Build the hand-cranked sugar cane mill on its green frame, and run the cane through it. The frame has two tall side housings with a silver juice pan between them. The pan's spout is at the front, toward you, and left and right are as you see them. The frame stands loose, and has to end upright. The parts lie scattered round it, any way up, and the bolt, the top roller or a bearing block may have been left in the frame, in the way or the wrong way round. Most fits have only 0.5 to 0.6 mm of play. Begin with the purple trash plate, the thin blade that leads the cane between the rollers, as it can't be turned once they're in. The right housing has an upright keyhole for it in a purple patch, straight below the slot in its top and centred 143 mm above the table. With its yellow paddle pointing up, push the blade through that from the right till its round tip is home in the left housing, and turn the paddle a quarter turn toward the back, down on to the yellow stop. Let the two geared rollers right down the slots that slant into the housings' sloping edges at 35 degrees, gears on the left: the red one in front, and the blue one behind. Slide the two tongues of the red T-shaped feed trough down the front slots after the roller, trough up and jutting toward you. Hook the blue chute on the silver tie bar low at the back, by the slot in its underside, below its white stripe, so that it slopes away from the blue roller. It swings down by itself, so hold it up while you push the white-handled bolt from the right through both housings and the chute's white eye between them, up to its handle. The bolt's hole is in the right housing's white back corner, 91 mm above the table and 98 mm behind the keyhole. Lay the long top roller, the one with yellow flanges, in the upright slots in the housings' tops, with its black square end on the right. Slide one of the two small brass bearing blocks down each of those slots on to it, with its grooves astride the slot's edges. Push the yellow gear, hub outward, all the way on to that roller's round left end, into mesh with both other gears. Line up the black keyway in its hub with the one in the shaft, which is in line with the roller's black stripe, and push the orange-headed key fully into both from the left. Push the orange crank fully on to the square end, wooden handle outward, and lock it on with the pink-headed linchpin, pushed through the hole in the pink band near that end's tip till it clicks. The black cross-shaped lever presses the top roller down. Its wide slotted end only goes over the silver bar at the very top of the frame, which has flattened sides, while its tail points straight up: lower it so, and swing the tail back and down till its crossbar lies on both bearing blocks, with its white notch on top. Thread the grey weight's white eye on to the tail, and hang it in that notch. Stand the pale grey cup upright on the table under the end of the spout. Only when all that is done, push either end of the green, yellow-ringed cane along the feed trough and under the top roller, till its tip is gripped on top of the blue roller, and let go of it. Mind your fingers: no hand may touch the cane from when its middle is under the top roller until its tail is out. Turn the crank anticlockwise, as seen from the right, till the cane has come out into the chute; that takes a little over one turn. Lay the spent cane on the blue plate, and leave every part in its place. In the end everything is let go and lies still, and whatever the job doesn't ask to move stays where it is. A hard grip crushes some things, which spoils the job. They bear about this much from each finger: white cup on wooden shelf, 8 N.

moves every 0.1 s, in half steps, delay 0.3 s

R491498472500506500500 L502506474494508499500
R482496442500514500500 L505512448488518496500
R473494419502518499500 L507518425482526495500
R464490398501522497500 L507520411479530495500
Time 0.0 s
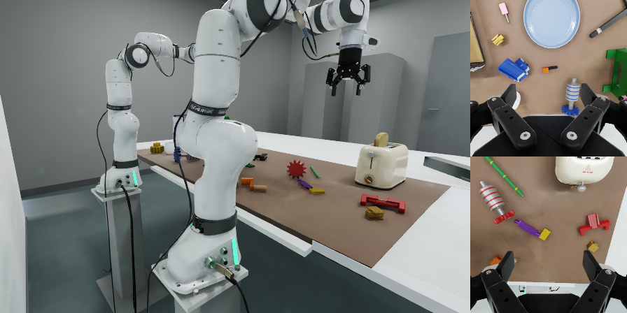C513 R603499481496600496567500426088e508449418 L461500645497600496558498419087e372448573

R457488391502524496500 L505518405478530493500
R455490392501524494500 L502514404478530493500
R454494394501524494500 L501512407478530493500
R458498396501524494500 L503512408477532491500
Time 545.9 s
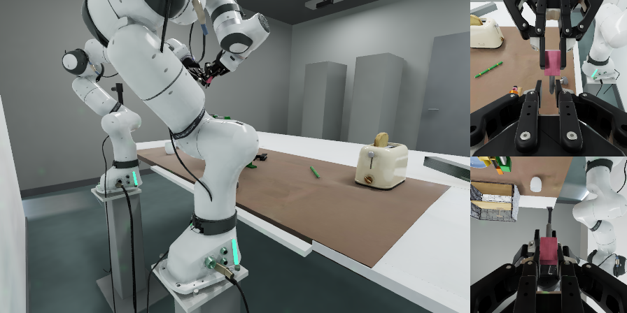C513 R470476526440544567427505431023e452457378 L469482530557558442427503431021e313458566

L478504510
L481506508
L486506507
L489506505
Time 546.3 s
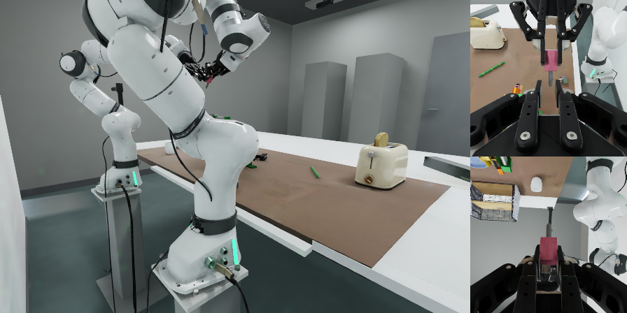C513 R471476526440544567427505432023e452457378 L464476535557558442427503432021e309461566

L494504502
hold
hold
hold
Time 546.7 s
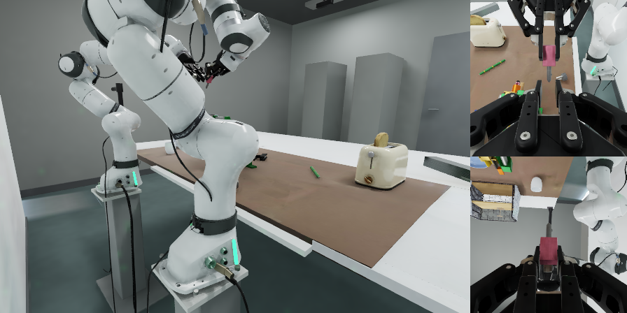C513 R471476526440544567427505432023e452457378 L462477536557559443427504431021e308462566

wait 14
R494520477491502497490 L489512522503494508500
R488542457482506491490 L473524543506486515500
R483556439476508490490 L460536559508480522500
R494570441471510486490 L444542567510478525500
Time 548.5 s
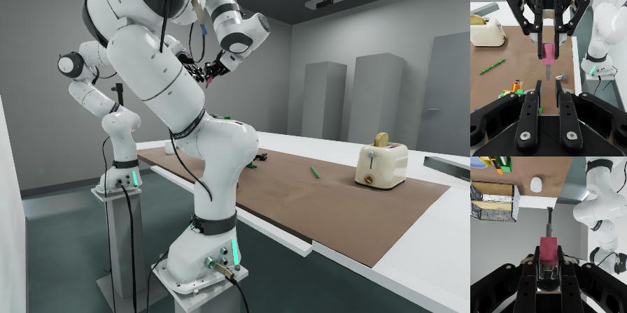C513 R470476526440544567428506431023e451458378 L462477536557559443428504431021e307463565

R509580446470512484490 L434542570511476526500
R519580458470512484490 L432542564510478525500
R539580476471512483490 L433544561510476525500
R552580491473510482490 L433548561508476526500
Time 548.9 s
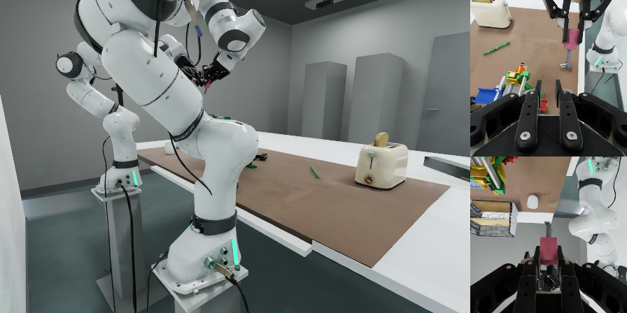C513 R469484520445556562427502432023e448460375 L459482545556567451434499424021e306463562

R560578502473510482490 L434550560508478526500
R566572515474506484490 L434550560508478526500
R569566530478504486490 L436550559510478525500
R573560542479502488490 L436548559510478525500
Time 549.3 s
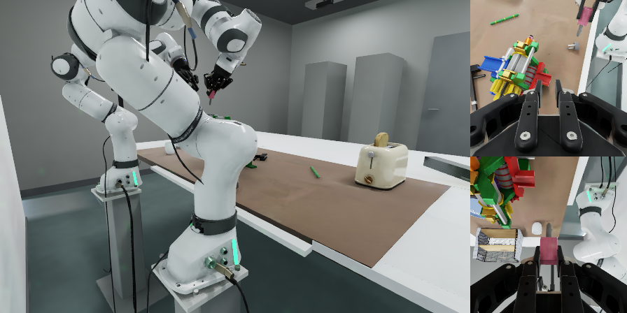C513 R475495515455570555423502436023e444462376 L451488555552576461445495417021e303466555

R556540542487500492490 L448538541507484517500
R556534549488498494490 L448538538507484517500
R562532555490498492490 L445540540506482520500
R570536559489496488490 L439546549509480523500
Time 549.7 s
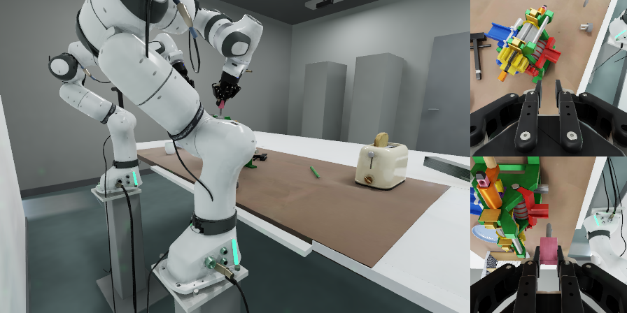C513 R484505516464580549421502439023e444460382 L445493564546583469455492411021e303467550

R555530552493496493490 L448536538507486517500
R556530556493494493490 L447538539506484520500
R561532560495494493490 L445542543508482522500
R570534566494494492490 L440546551508480526500
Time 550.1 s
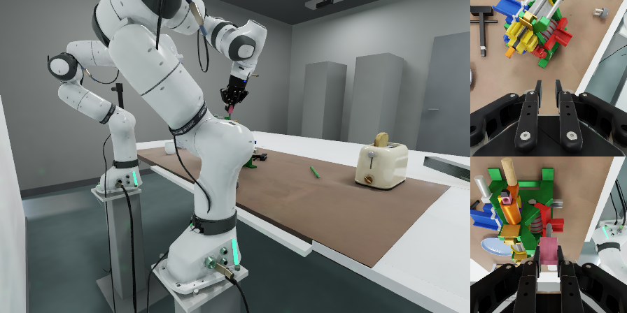C513 R493510520470585544420503440023e448456390 L440498572540589476465491407021e304467547

R556542561497494495490 L438550557509478528500
R541548552498494497490 L435552561509476528500
R525550543500494500490 L440550558509478528500
R512536531500494500490 L441552560508478529500
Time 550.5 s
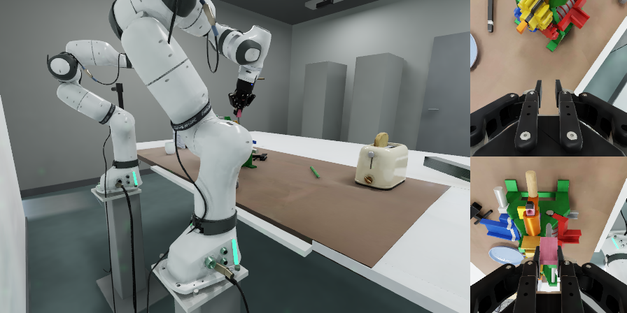C513 R503515525476588540420505440023e454452398 L433503579532593483475492404021e305467543

R504520524 L446552559506478530500
R500508517 L449550557506480530500
R500504517 L464540539503486522500
R499504516 L469534533502490520500
